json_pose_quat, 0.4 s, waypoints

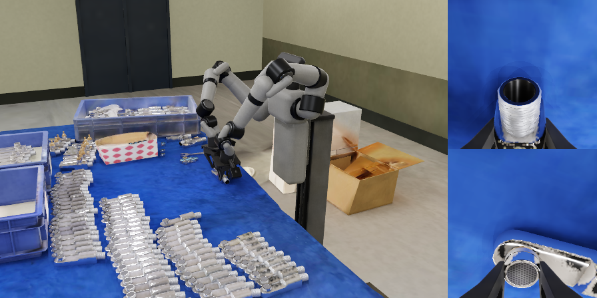R 327 -21 37, 0 10 -100, -41 91 9, 22. L 321 71 23, 3 -29 -96, 100 7 1, 28. Camera 910 1703 780, -32 -88 -34, -94 34 0
{"right": {"position": [0.327, -0.021, 0.037], "rotation": [0.011, -0.209, 0.977, 0.049], "gripper": 0.022}, "left": {"position": [0.321, 0.071, 0.023], "rotation": [0.111, 0.676, 0.722, -0.095], "gripper": 0.028}}

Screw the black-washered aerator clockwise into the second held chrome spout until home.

{"right": {"position": [0.326, -0.021, 0.034], "rotation": [-0.003, -0.046, 0.997, 0.054], "gripper": 0.011}, "left": {"rotation": [0.105, 0.676, 0.722, -0.099], "gripper": 0.016}}
